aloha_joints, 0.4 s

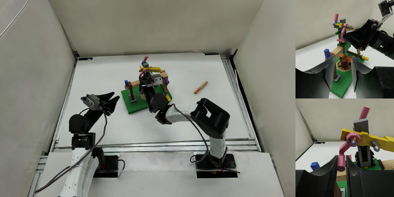R joints 56 109 58 69 38 3, 375 69 258, 93 28 25, 34 -91 -23, 14. L joints -1 26 18 25 37 -11, 239 195 303, 76 -60 24, -62 -78 1, 30. Camera -191 23 964, 53 2 -85, -1 -100 -3
[-0.018, 0.454, 0.311, 0.441, 0.641, -0.197, 0.34, 0.969, 1.909, 1.018, 1.203, 0.655, 0.053, 0.15]

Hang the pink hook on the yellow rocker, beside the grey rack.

[-0.018, 0.454, 0.311, 0.441, 0.641, -0.197, 0.34, 0.967, 1.905, 0.984, 1.244, 0.635, 0.025, 0.00]
